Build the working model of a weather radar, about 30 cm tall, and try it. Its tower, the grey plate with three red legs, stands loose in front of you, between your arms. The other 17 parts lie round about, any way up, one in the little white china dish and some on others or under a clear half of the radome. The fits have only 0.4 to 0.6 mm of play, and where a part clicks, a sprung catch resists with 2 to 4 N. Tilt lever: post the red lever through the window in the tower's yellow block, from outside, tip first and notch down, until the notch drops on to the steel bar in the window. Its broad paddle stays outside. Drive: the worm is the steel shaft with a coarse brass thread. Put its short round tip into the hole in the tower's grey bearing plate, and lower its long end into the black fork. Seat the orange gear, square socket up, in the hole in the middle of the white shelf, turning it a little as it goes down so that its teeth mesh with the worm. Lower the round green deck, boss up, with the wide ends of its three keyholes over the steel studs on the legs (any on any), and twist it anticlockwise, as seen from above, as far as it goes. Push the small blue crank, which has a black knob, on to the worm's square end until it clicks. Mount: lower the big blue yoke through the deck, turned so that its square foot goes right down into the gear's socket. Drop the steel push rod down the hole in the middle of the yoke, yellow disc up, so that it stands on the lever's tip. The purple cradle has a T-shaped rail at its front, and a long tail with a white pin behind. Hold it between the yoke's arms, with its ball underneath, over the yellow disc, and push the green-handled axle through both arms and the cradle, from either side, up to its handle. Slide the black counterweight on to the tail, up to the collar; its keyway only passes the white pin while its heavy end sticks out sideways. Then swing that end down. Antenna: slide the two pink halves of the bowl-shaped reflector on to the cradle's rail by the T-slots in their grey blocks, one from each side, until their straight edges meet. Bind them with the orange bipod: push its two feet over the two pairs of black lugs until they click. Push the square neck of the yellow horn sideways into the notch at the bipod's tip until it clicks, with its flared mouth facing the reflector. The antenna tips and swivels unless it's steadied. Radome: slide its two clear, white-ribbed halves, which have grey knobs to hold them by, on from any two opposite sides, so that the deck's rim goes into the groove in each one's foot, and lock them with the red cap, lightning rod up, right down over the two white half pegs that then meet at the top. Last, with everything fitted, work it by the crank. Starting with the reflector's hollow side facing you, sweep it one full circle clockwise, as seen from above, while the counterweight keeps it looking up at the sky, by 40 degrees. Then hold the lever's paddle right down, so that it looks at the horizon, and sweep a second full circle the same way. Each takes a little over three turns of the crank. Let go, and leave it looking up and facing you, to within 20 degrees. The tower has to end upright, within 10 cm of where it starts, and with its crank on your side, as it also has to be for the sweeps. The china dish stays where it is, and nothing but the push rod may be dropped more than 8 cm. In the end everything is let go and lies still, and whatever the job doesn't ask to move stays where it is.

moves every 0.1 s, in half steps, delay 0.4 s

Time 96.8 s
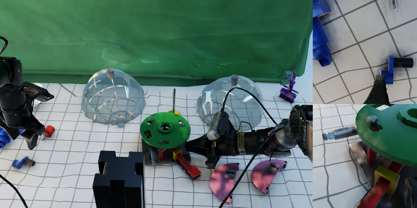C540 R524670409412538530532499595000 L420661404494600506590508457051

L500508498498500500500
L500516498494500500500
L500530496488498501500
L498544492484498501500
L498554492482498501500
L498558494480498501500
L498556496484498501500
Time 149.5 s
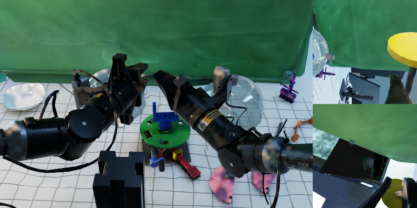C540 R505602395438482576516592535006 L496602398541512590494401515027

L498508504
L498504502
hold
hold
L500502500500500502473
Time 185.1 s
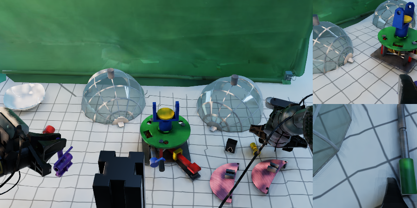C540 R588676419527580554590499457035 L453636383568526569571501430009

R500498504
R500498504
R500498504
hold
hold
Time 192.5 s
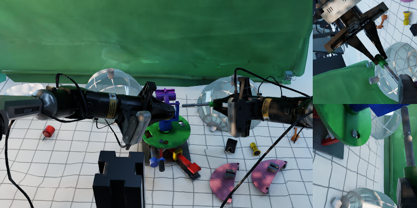C540 R542642419430539560496414551014 L514633401591534525466594496009

L498504500502502500491
L498510500
L498512502502502502491
L496514500
L496512500
L496514500
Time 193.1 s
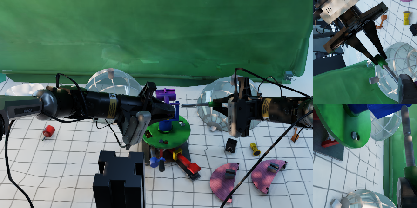C540 R541642419430539560496414551014 L514634401591534525466594497009

L498514498
L498516498
L498516498
L498516498
L500518498
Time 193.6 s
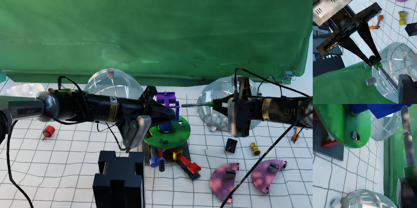C540 R541642419430539560496414551014 L514637401591535524465594497009

L500514498
L498508498
L498502496
L498500496
hold
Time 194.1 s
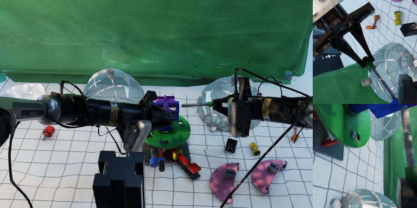C540 R542642419430539560496414551014 L514640401590535525465594498009

hold
hold
hold
hold
hold
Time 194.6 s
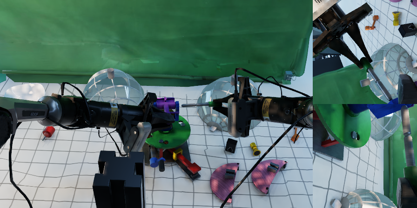C540 R542642419430539560496414551014 L514641401591535524465594498009

hold
R496498498494502500500
R492496496490504501500 L498500502500500498491
R490496497492502500500
R488498499
R488500501
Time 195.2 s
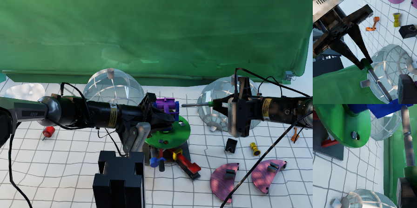C540 R542642419430539560496415552014 L514641401591534524465594497009

R490500501
R492498500
R494498500
R494500500
R494502500
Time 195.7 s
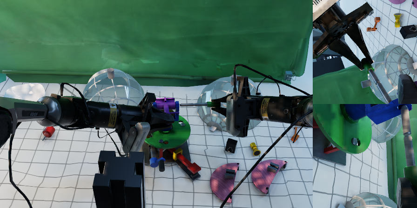C540 R540641418430540559499417556014 L513641401591533523466594497009

R494504498
R494504500
R494504500
R494502500
R494502500
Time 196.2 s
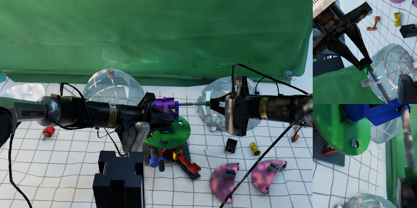C540 R540641418430541559498416555014 L513641401591533524466594497009

R496502500
R494504500
R492504500
R492502502
R492502504
R496500504
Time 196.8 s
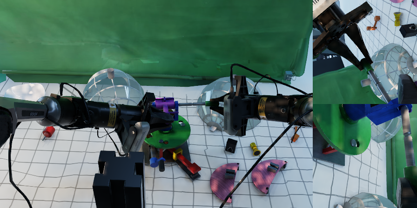C540 R539641418431541559497417555014 L513641401591533524466594497009

R498500502
hold
hold
hold
hold
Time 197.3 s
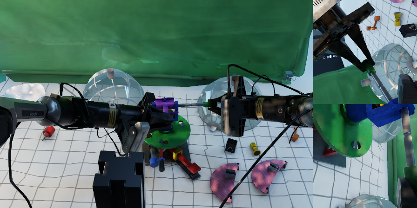C540 R538642419431542559497417555014 L513641401591533524466594497009

hold
hold
R500498502500500500508
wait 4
R496498500
R494500500
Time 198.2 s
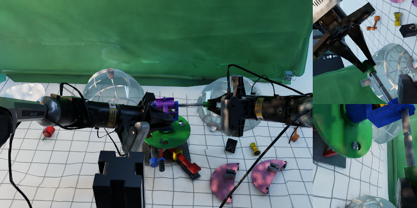C540 R538642419431542559497417555014 L513641401591533524466594497009

R490500501
R488500501
R486500501
R482500499
R482498499
R484500499
R486500499
R486500499
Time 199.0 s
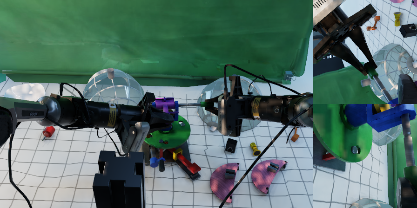C540 R535642419431542559497417555014 L513641401591533524466594497009

R486500499
R488500499
R490500501
R488500499
R484500499
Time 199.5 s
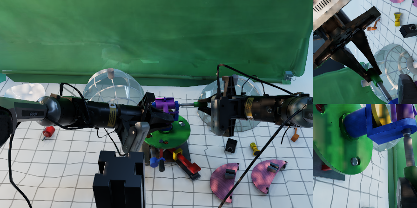C540 R531641418430541558497417555014 L513641401591533524466594497009

R484500497
R482500497
R480500495
R478500495
R500500500
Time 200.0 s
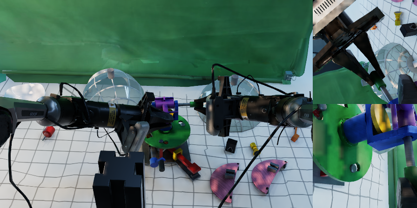C540 R529642419431541559498417556014 L513641402591533524467594497009

R500500500500500500500
hold
hold
R494500496 L502498498
R490500495
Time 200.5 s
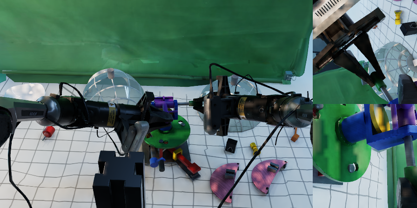C540 R529641419432542560498417555014 L513641402591533525467594497009

R486500493 L502500500
R479500491500498502500 L500500502
R477500489 L502502498
R475500489 L502504496
R488500493 L500502496
R494500494 L500498496
R498500496 L500496498
L498494500
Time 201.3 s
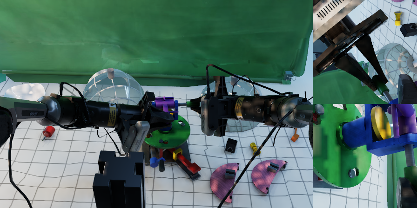C540 R527642419432542560497416555014 L513641402591533524467594497009

L498496504
L496496506
L496498506
L496498508
L496500506
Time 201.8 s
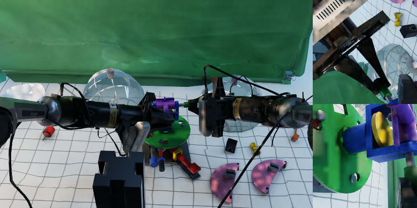C540 R526642418431541559497417555014 L513641401591533524466594496009

L498502504
L498502502
hold
L498498502
L498498502
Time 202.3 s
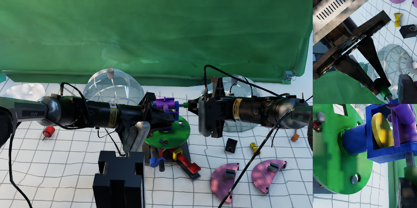C540 R526642418431541560498417555014 L513641401591534524466594496009

L498498502
L498498502
hold
L498498502
L498498502
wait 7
R496500500
R492500500
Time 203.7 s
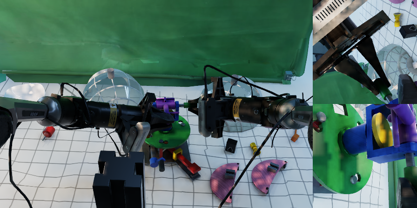C540 R526642418431541560498417555014 L513641401591534524466594497009

R488500501
R486500501
R486498501
R486498501
R484498501
R484498501
R486498501
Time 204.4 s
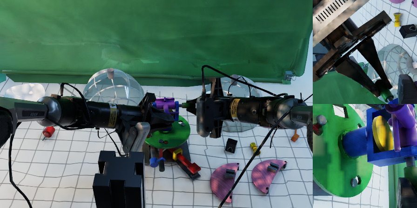C540 R524642418432542560498417555014 L513641401591534524466594497009

R488498501
R488498501
R490500501
R490498501
R492498500
